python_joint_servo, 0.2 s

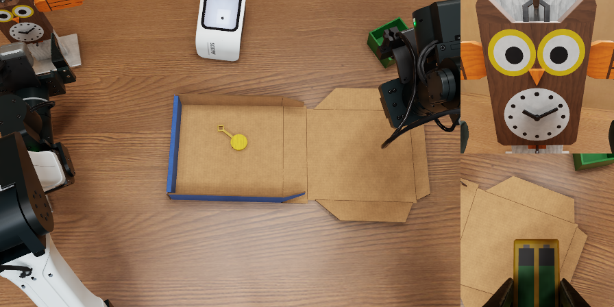R joints 8 92 80 -58 0 -10, 360 -201 184, 33 4 -94, 29 -96 6, 30. L joints 22 121 48 74 11 2, 498 417 153, 98 19 2, 19 -98 0, 93. Camera 35 39 905, 32 3 -95, -1 -100 -4
right.servo_j([0.140, 1.600, 1.396, -1.019, 0.002, -0.167])
right.gripper.move(0.030)
left.servo_j([0.378, 2.113, 0.838, 1.299, 0.189, 0.027])
left.gripper.move(0.093)

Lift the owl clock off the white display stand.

right.gripper.move(0.023)
left.servo_j([0.374, 2.117, 0.853, 1.287, 0.177, 0.027])
left.gripper.move(0.094)
